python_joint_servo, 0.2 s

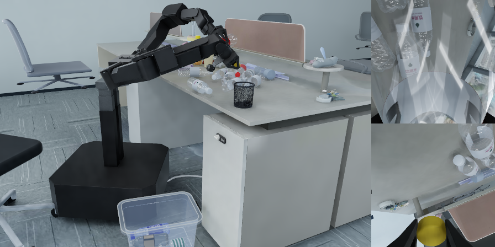R joints -114 50 95 -67 57 -2 -64, 588 -279 911, 51 57 -64, -44 82 38, 28. L joints -40 -162 61 75 -118 46 24, 530 27 964, 65 -34 -68, 58 -36 73, 62. Camera 528 -1825 1189, -10 93 -34, 99 11 0
right.servo_j([-1.982, 0.865, 1.657, -1.178, 0.992, -0.029, -1.116])
right.gripper.move(0.028)
left.servo_j([-0.691, -2.834, 1.061, 1.311, -2.062, 0.806, 0.416])
left.gripper.move(0.062)

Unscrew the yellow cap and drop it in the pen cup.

right.servo_j([-2.036, 0.772, 1.742, -1.076, 1.066, 0.163, -1.200])
right.gripper.move(0.017)
left.gripper.move(0.052)
